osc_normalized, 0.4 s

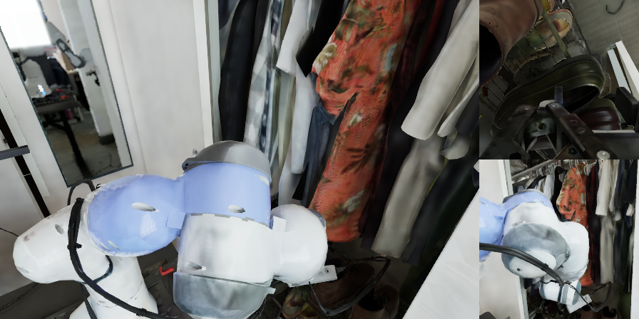R 497 -90 -66, 19 27 -95, -89 45 -5, 55. Camera 8 -481 737, 48 69 -54, 82 -57 0

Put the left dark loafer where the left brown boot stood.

[-0.021, 0.117, -0.071, -0.096, 0.008, 0.428, -0.58]
